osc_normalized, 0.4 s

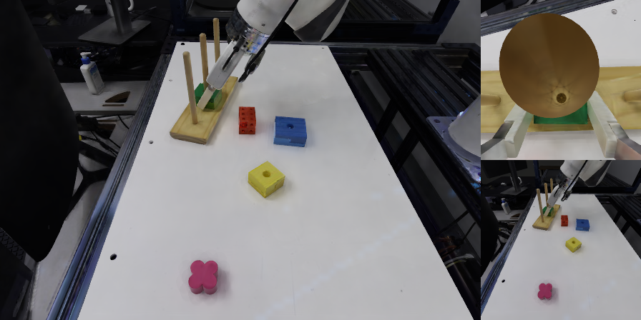R 628 -136 38, 48 -13 -87, -28 -96 -1, 59. Camera 563 449 416, -2 -69 -72, -100 1 3

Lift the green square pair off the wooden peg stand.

[-0.003, 0.005, 0.189, -0.006, 0.000, 0.000, 0.50]
